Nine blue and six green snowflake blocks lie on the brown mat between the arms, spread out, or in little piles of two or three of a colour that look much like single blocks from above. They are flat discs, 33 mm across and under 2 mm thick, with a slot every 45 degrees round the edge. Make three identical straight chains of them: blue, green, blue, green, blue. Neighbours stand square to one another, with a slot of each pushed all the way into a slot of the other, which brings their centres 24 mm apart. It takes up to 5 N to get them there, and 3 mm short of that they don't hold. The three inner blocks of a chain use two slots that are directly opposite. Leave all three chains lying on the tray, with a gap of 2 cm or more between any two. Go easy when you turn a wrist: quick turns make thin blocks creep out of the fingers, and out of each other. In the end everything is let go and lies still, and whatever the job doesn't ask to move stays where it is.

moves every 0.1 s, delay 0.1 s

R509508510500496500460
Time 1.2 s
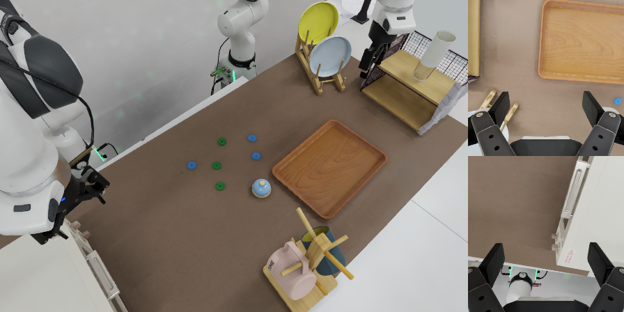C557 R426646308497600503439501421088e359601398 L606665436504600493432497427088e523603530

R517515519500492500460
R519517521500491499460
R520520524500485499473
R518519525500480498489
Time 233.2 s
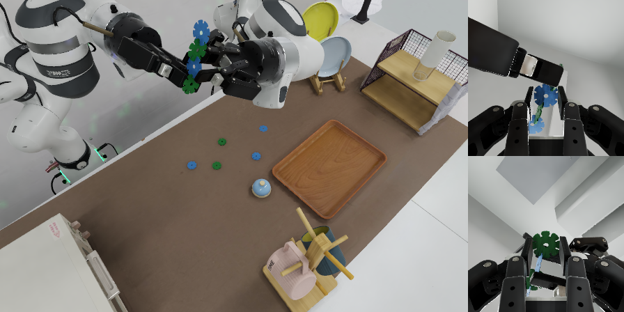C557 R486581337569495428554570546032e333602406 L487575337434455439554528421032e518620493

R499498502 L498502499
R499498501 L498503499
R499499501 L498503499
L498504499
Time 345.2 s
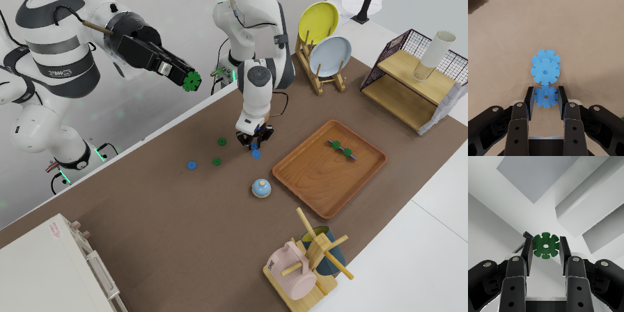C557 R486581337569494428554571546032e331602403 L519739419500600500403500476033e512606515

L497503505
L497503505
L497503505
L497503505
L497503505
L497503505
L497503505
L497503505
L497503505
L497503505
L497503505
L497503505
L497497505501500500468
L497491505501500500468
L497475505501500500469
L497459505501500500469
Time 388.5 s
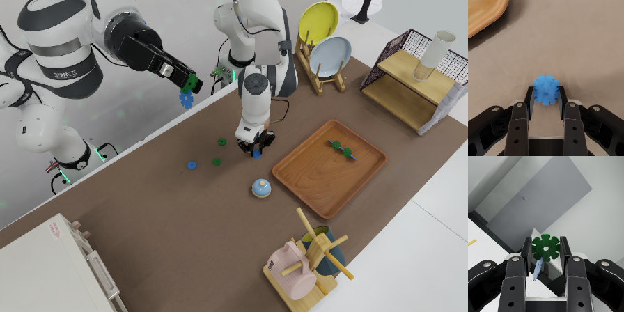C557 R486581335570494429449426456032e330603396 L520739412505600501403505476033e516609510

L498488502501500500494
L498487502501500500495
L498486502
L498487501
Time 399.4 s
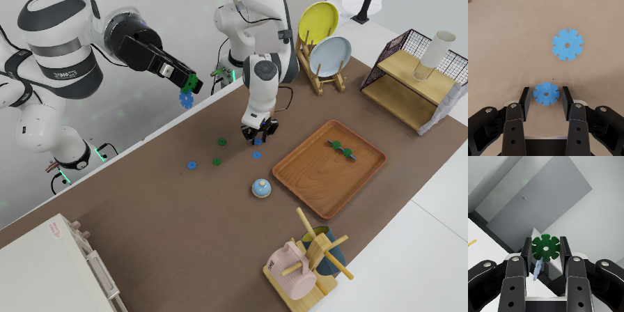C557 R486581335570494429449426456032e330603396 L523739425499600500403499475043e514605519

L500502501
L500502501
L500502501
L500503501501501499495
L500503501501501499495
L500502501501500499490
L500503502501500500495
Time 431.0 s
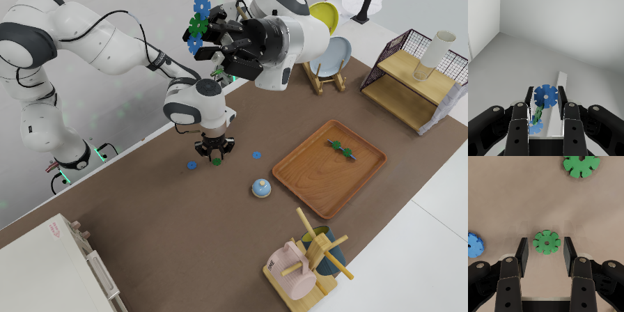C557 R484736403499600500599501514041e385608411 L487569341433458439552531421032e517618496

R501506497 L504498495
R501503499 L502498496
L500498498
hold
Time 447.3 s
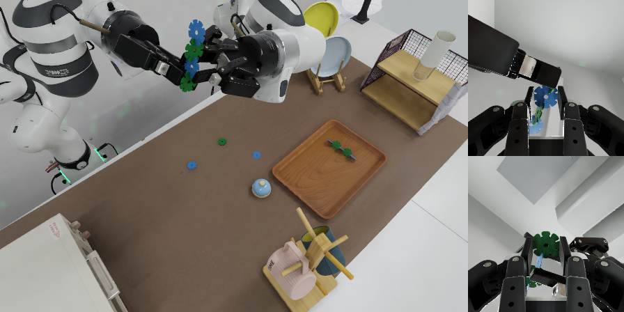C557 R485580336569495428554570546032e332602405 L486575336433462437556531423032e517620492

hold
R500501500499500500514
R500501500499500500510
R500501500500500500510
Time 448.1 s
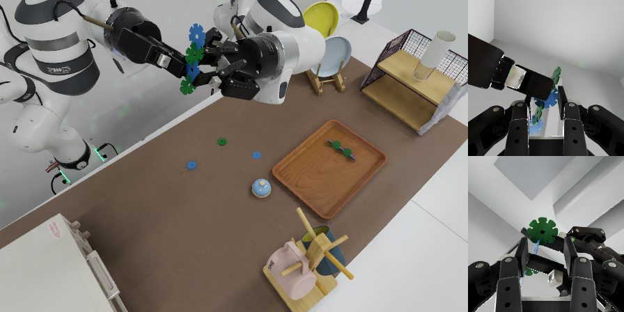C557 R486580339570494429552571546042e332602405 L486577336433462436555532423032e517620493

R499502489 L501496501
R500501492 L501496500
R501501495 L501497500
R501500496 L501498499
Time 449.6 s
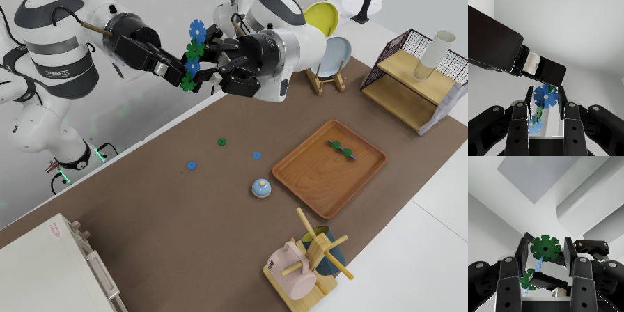C557 R485581336569494427554571546042e332602405 L486575337433462436556531423032e517620493

hold
R501500501500500500460
R500500501500500500460
R500500501500500500460
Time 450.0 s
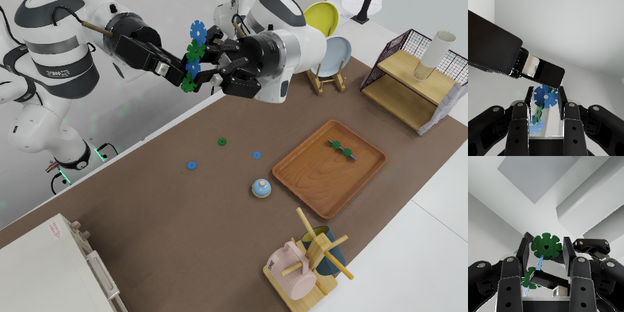C557 R486580336569494427554571546036e333602405 L486575336433462436555531423032e517620492

R500500501500500500468
R500500501500500500468 L498501500500500499514
R500500501500500500468 L498501500500500499510
L498501500500500499510
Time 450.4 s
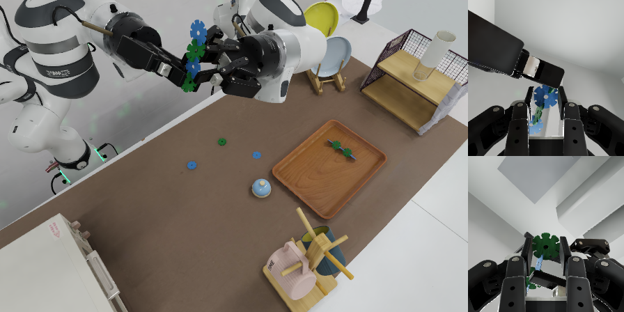C557 R486580336569494427554571546032e333602405 L486575336433462437555531423035e517620492

hold
hold
hold
L512507509500499497500
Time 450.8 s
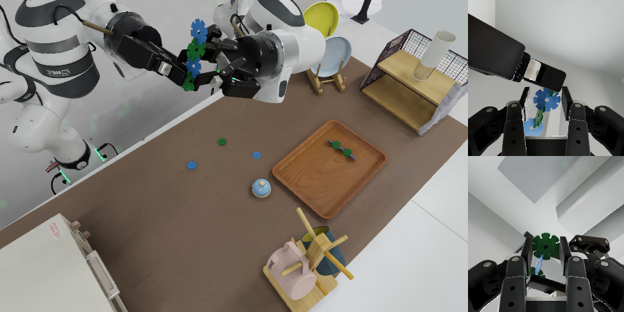C557 R486580336569494428554571546032e333602405 L485575336433462437555531423042e517620493

L521513519499499495500
L528518528499499494500
L531525537497499488500
L530530542496498483500
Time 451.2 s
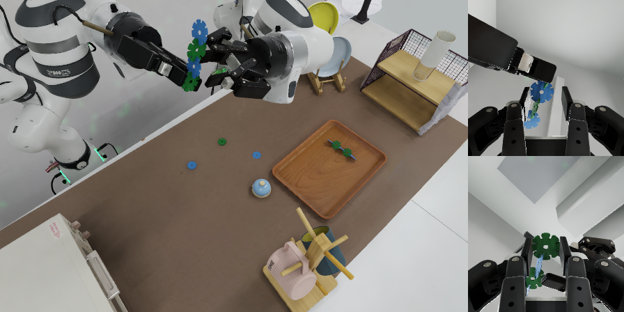C557 R486580336569494428554571546032e333602405 L491577338431463437556528422042e519619494

L522527539497498483500
L517532539496498481500
L514536539495498479500
L510533535495499482500
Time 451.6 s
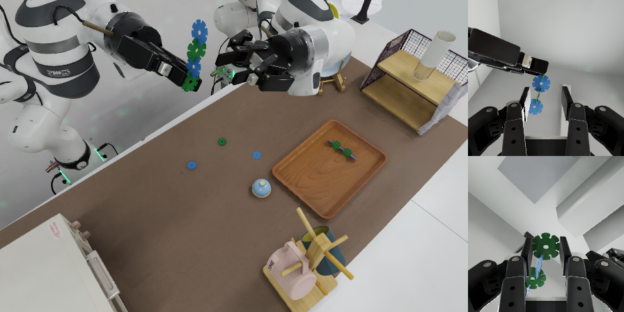C557 R486580336569494427554571545032e333602405 L499584346427472438560515422042e521614502

R499501500502499499490 L510536535494499481500
R499501500504499497490 L509540535493500480500
R499501500504499497490 L506534531494500483500
R499501500505499495490 L506537532494501482500
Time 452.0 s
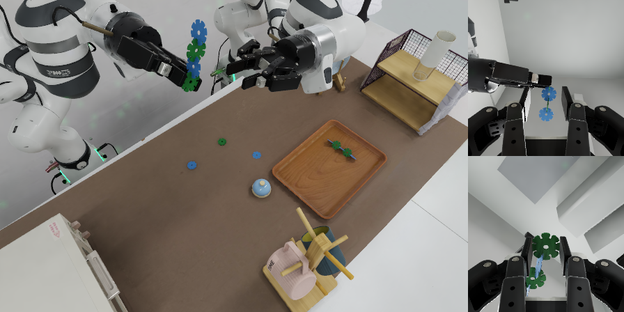C557 R486580336569494427555569547032e333602405 L503594352422483439562499421042e522611506

R499502500507499493490 L505540533493501480500
R499502500506499494490 L503533530493501483500
R499502500508499493490 L503536530493502482500
R499502500510499491490 L502539531492503480500
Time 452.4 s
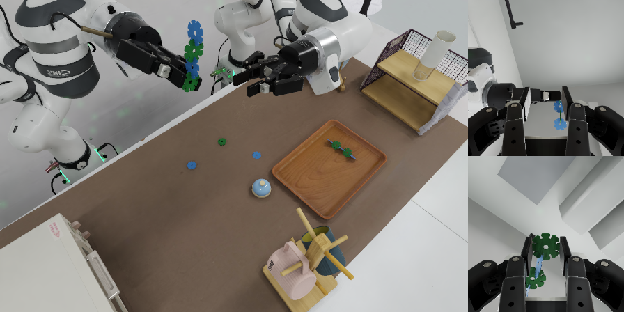C557 R486580336569494427559562551032e333602405 L505604357419493441559483421042e522610509

R499502500508499492490 L501532528493503484500
R499503500510499490490 L501535529492504483500
R499503500512498488490 L501539530491504481500
R499503500510499490490 L500532527493504484500
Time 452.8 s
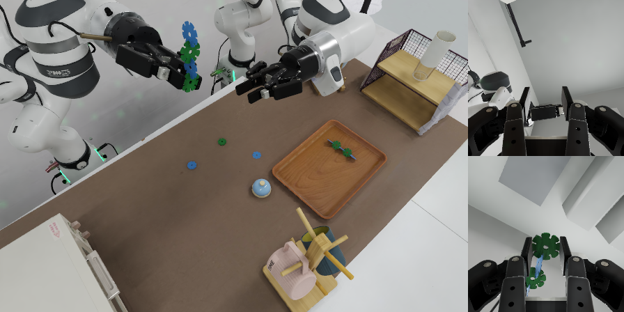C557 R486580336569495427565551557032e333602405 L506614361417504444552468421042e522609511

R500503500512498488490 L501534529492505483500
R500503501515498485490 L501537531491506481500
R500502501512498488490 L500529527493505485500
R500502502513498486490 L500533529492506484500
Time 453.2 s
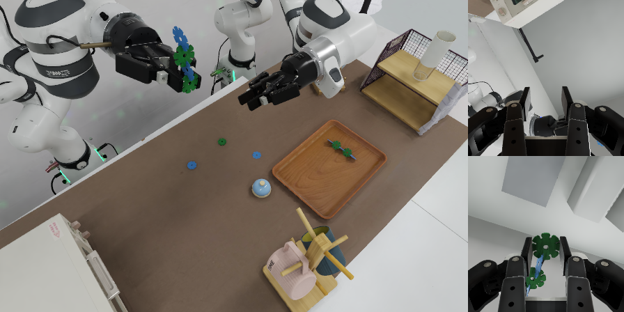C557 R485580335568495427570533563032e333602405 L507624365416515448541454421042e522608512

R500502502515498484490 L500537531491507482500
R501502503512498487490 L500529528493506485500
R501502503514498486490 L501532530492507484500
R500502503516498484490 L501535532492508482500
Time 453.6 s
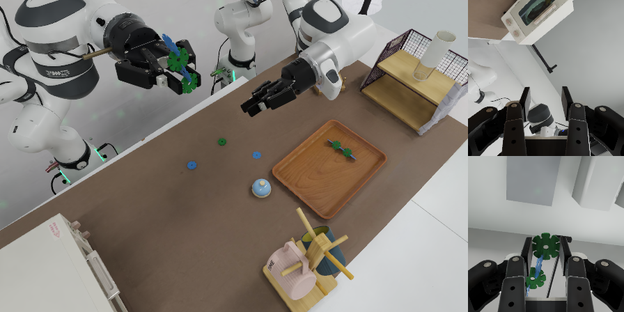C557 R485580335569495427573513567032e333602405 L508633368417525451528443423042e522608513

R500502502519497481490 L502541535490510479500
R500502502520497480490 L502544537490511478500
R500502502520497479490 L503545538490513477500
R499501503520497479490 L503545538490513477500
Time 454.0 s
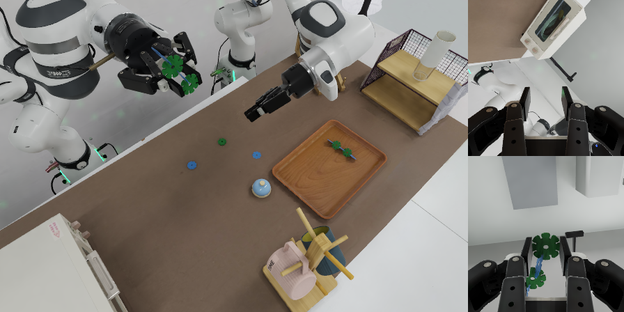C557 R486581335569495428571486569032e333602404 L509645374419539456508433426042e522607515

R499501503520498479490 L504544538490514477500
R499501503521498479490 L504544537491514478500
R499500503521497479490 L505544537491514478500
R499500503521497479490 L504544536491515478500
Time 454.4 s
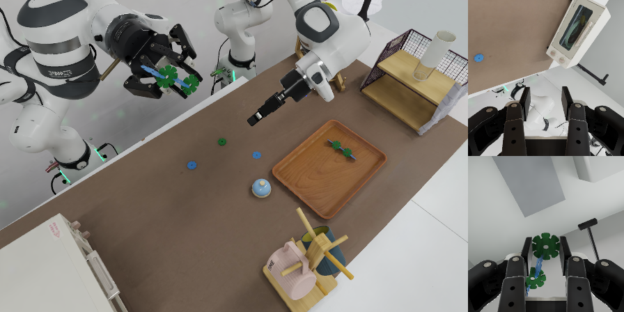C557 R486581335569495428564457564032e333602404 L512659381424554464481429432042e521606516

R498500503521497479490 L503544536491516478500
R498499503521497478490 L502543536492516478500
R498499504521497478490 L501543537493517478500
R497499503521498478490 L501543537493517478500
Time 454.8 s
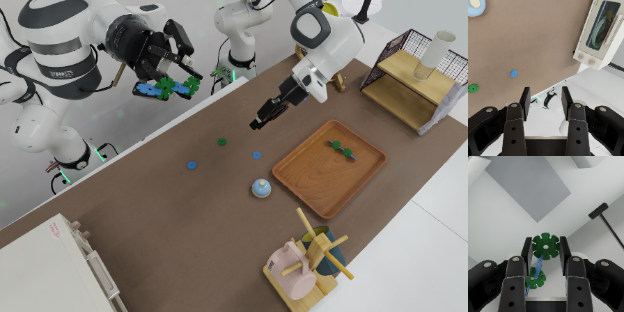C557 R486581335569496428550431552032e333602403 L515672388432568471456431442042e520606518

R497498503520498478490 L501543537494518478500
R497498503520497478490 L501543536494519478500
R497498504520497478490 L501543536495519478500
R496498503521497478490 L501543535495520479500
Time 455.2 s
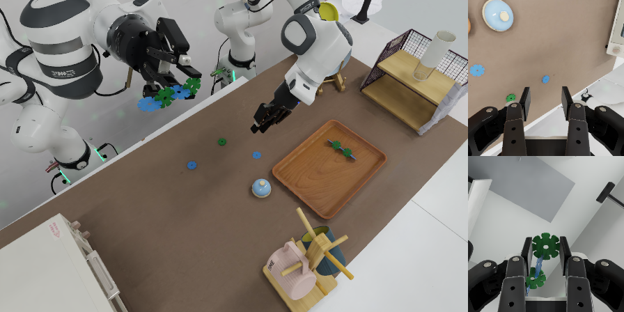C557 R486581335569495428531412536032e333602402 L518684394444580478433441455042e518605520

R496498503521497478490 L501543534496520479500
R495498504521497478490 L501543534497520479500
R495499504521497478490 L500543532498521479500
R495499504521497478490 L500542531499521480500
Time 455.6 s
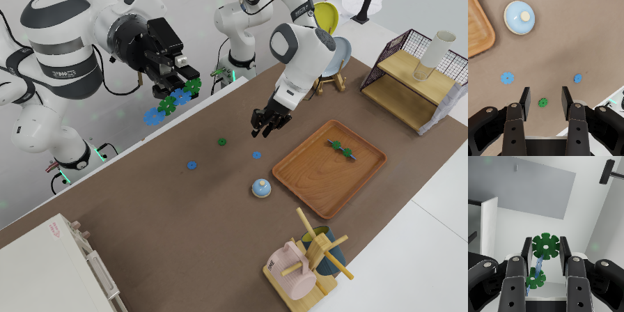C557 R487581335569495428509402516032e333602401 L520697399459590485415457470042e517605520

R495498504521497478490 L499542529500522480500
R494498504521497478490 L500543528501522480500
R494498504521497478490 L500544525502522480500
R494499504521497478490 L499545522503522481500
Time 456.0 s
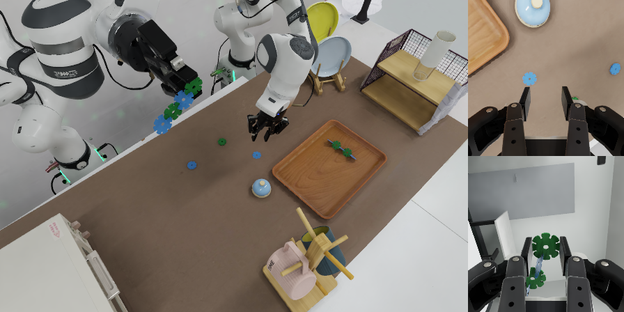C557 R487582335569495428486401494032e333602401 L521708404477597492404476488042e515605520

R493499504521497478490 L499547518504522482500
R493499504521497478490 L499548515505521482500
R493499504519497480490 L498547512504515487500
R493499504517497483490 L496543511503509493500
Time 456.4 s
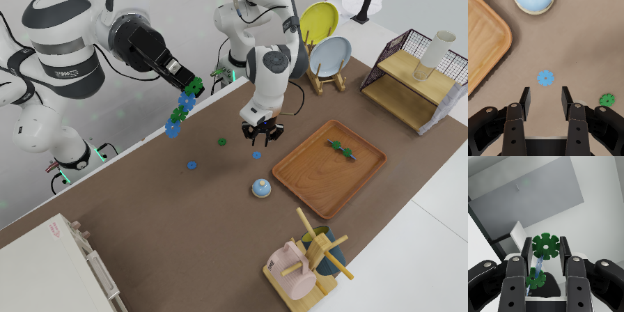C557 R487581335569494428465410474032e333602400 L522720407496600498400496508042e515606517

R493499504514497487490 L497537510502505497500
R493500504511498489490 L499530511501503499500
R493500504509498491490 L499524511
R494501504507498493490 L499520512
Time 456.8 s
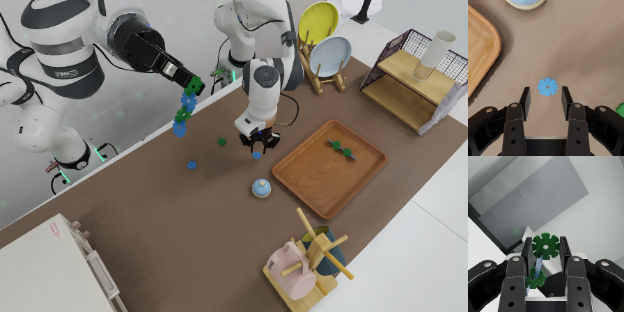C557 R487581335569494428453420462032e332602399 L522730407499600500401499513042e516608511

R494501504506498495490 L499517512
R494501504505498495490 L499516512
R494501504505498496490 L499515512
R494500505504498497490 L499515512
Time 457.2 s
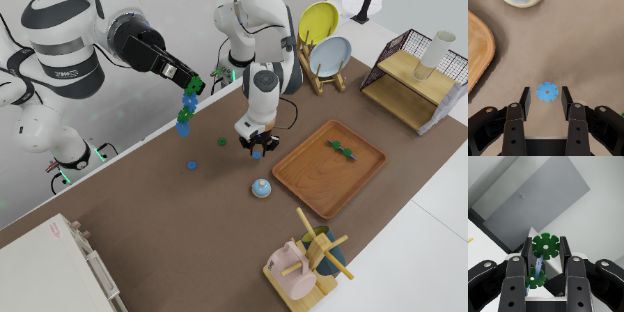C557 R487581334569494428449425458032e332603399 L521734407499600500401499513042e516609510

R494500505503499498490 L500515512
R493500505 L500513512
R494501504 L500510512
R494501504 L500507512
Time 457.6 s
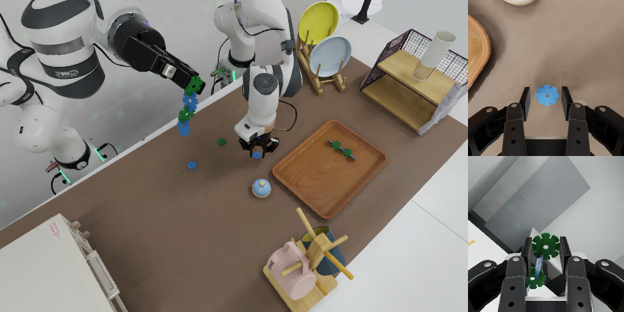C557 R487581335569493428448427456032e332603399 L521736407499600500401499514042e517609508

R494502504 L500506512
R494503503 L500505512
R495505502 L500504511
R497506501 L500502508
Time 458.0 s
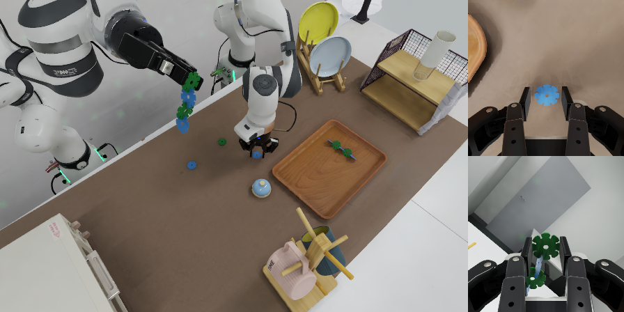C557 R486580335570493429447428455032e331603398 L521738408499600500401499514042e517610508

R498505501 L500499506
R499503500 L500496503
L500495502
L500495501
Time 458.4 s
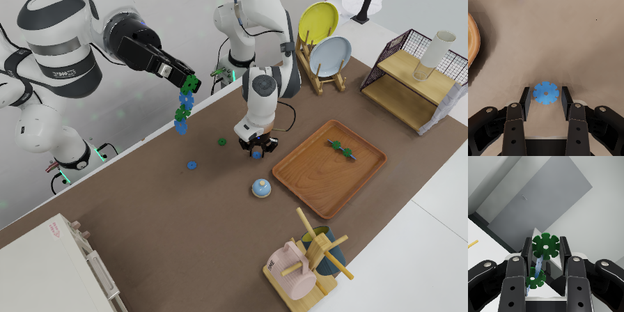C557 R485582336570494429448428454032e330603398 L521739410500600501401500514042e517609508

L500497502
L500499502
hold
hold
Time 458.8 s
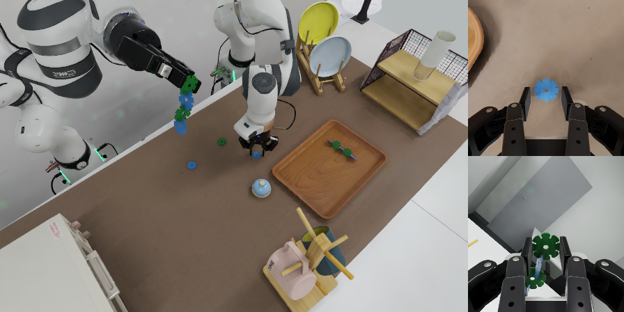C557 R485582336570494429448428455032e329603398 L521738410500600500401500514042e517609510

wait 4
L500502499
L500503499
L500504499
L500505499
L500506499
L500506498
L500506498
L500507497
L500507497
L500507496
L500507496
L500507496
L500507496
L500506495
L500506495
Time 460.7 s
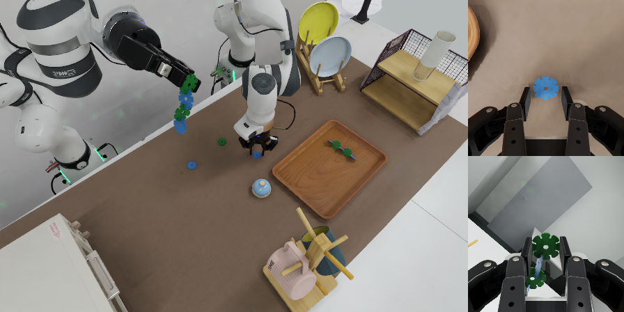C557 R485581336570494429448428455032e329603398 L521739411500600501401500514042e517609509

L500504495
L500502496
L500502497
L500502497
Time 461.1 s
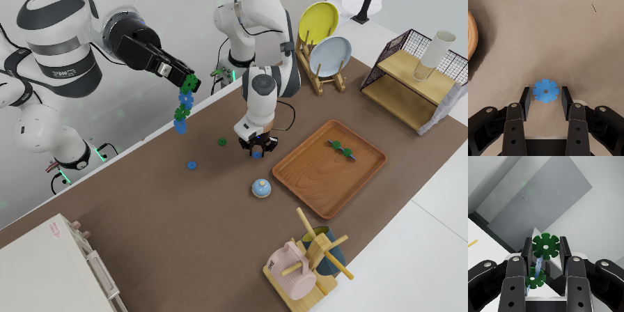C557 R485581336570494429448428455032e329603398 L521740410500600500401500514042e517609509

L500502497
L500502498
hold
hold
L500502501
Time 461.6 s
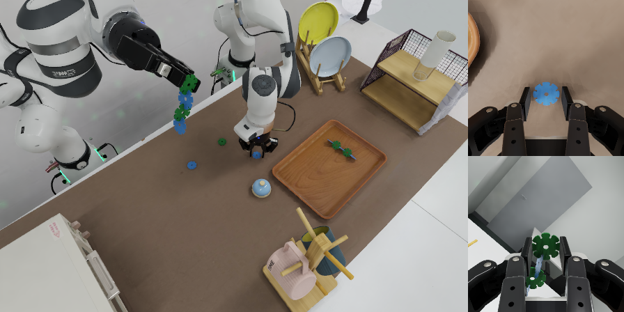C557 R485581336570494429448428455032e329603398 L521740409500600500401500514042e517610508

L500502501
L500502501
L500502501
L500502501
L500502501
L500502501501500500495
L500502501501500500495
L500502501501500500491
L499502502501500500495
L499502502
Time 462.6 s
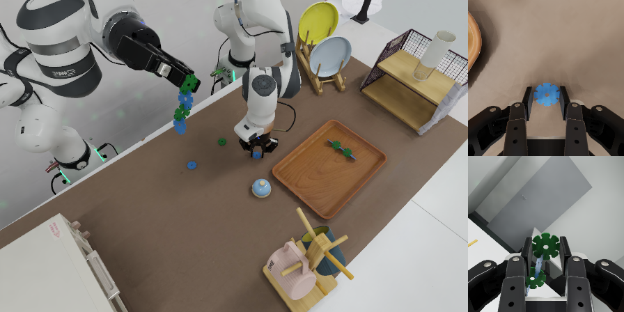C557 R485581336570494429448428455032e329603398 L522739409500600500401500514035e517610508

L499502503
L499501504
L499501504
L499501504
L499501504
L499501504
L499501504
L499501504
L499501504
L499501504
L499501504
L499501504
L499501504
L499501504
L499495504501500500468
L499489504501500500468
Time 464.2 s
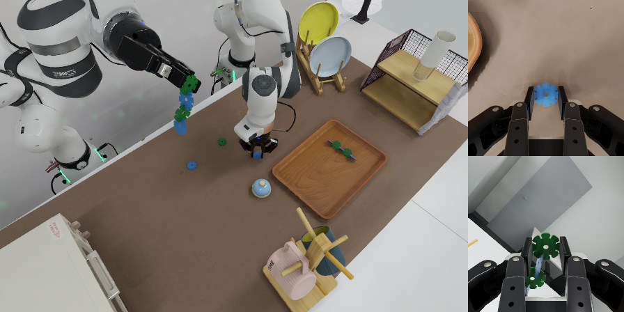C557 R485582336570494429448427455032e330603398 L522739409500600500401500514032e517610508

L499474504501500500469
L499459504501500500469
L498444503497501503469
L497434503492502507490
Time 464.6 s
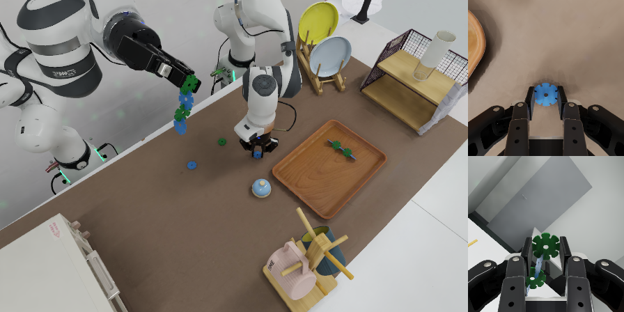C557 R485581336570494429448428455032e330603398 L522737408500600501401500514032e517609509

L495429505489503510490
L495429509487504512490
L493431511487504512490
L491434511487504512490
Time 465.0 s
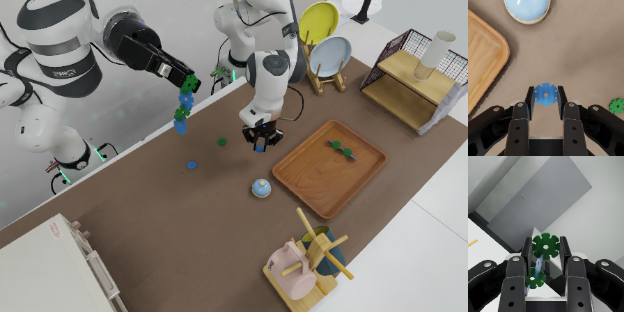C557 R485581336570494429448428455032e330603398 L523721405492599491401494516032e515606517

L490436510486504512490
L489437508486505513490
L489437506485505513490
L488437505485505513490
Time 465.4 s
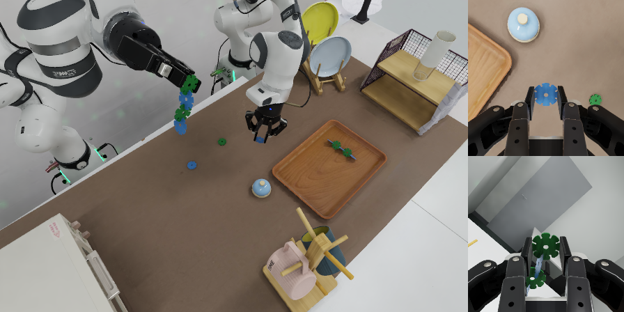C557 R485581336570494429448428455032e330603398 L522706403481596479403485520032e513603526

L487436502485505512490
L485435500485505512490
L484434497484505513490
L483434495483505513490
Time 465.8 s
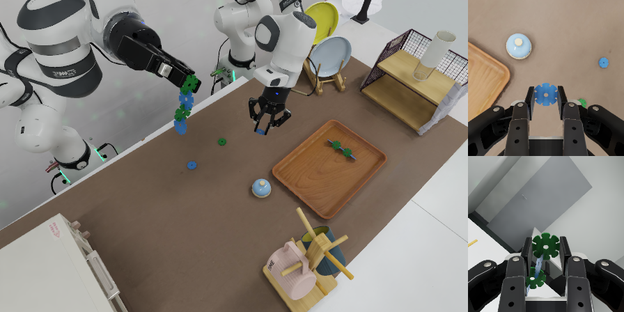C557 R485581336570494429448428455032e330603398 L521692401471590468406478525032e511601532

L483434494483506513490
L482433494483506513490
L481432493483506513490
L480432492482506513490
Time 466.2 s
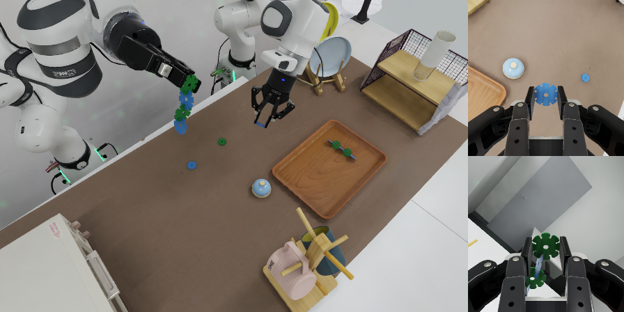C557 R485581336570494429448428455032e330603398 L520678397461582458409472530032e511601536

L480431492482506513490
L480431492482506513490
L480430492482506513490
L480430492481506513490
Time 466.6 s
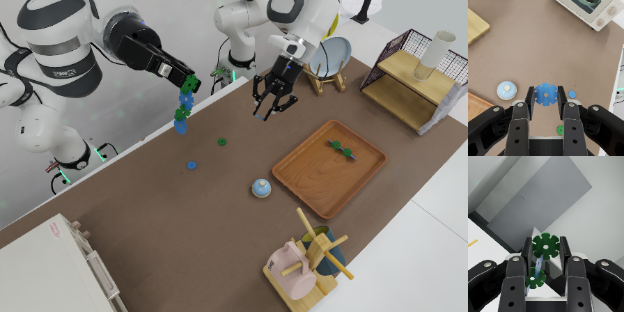C557 R485581336570494429448428455032e330603398 L518664392452571449413467537032e511601537

L481429492481505513490
L482429491481505513490
L483429491481505513490
L483429490480506513490
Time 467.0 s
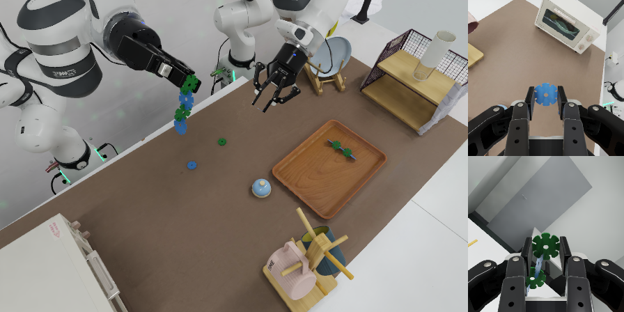C557 R485581336570494429448428455032e330603398 L517650387444558441417463543032e512601537

L484429489480505512490
L485430487480505512490
L486431486480505512490
L487430485480505512490
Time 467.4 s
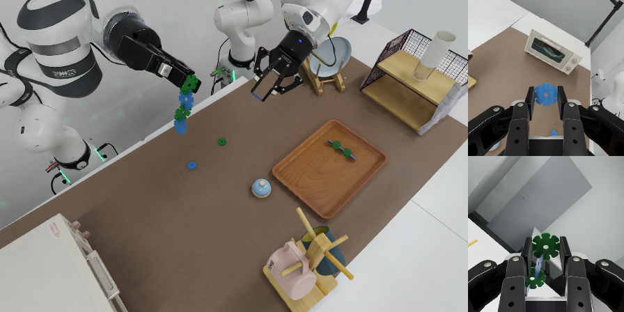C557 R485581336570494429448428455032e330603398 L515635383437543435422462550032e513601536

L488430485480505512490
L488429485480505512490
L489428485479504512490
L489428486479504512490
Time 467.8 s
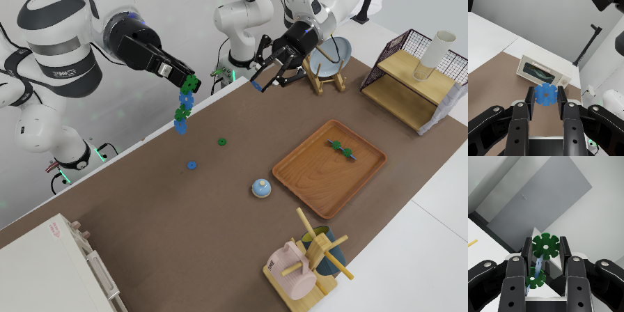C557 R485581336570494429448428455032e330603398 L514621378432527432427461556032e514601533

L490427486479504512490
L490427487479504511490
L490426487479503511490
L489426486479503511490
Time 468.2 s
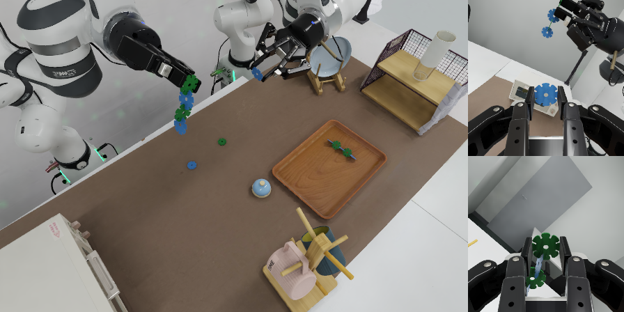C557 R485581336570494429448428455032e330603398 L513607372429510430432461563032e516602528

L487426486479502512490
L486427485479502512490
L483429483479502512490
L481430481479502511490
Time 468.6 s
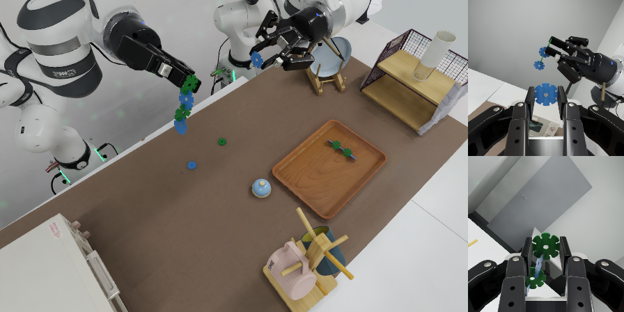C557 R485581336570494429448428455032e330603398 L512594365429493430437463568032e517604522

L476433479479501511490
L474436476479501511490
L470441474479500512490
L468446472479499512490
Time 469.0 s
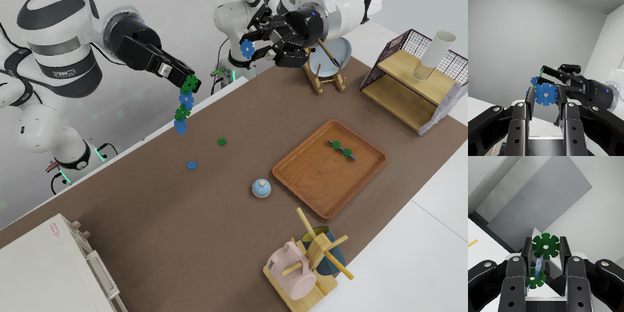C557 R485581336570494429448428455032e330603398 L506583357429476433441467574032e518607514

L476455482483499509490
L477461484486499507490
L480462487489499505490
L480462489490498505490
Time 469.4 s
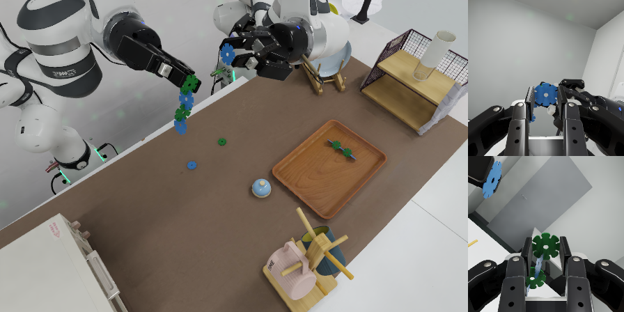C557 R485581336570494429448428455032e330603398 L499579348431465437444470577032e518611505

L484463495491498504490
L484465497491498504490
L486466499492499503490
L487467499492499503490
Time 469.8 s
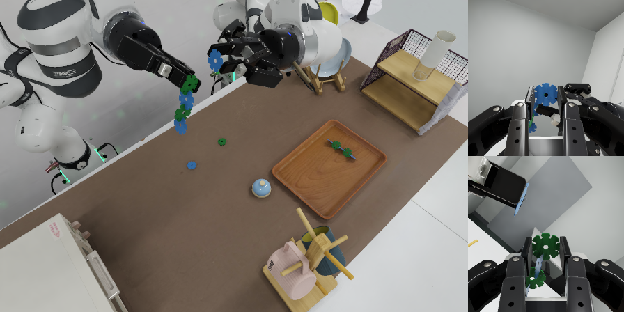C557 R485581336570494429448428455032e330603398 L494578343431464437444471578032e518615500

L487467500493499503490
L488468501493499503490
L490469504493499503490
L490469505493499503490
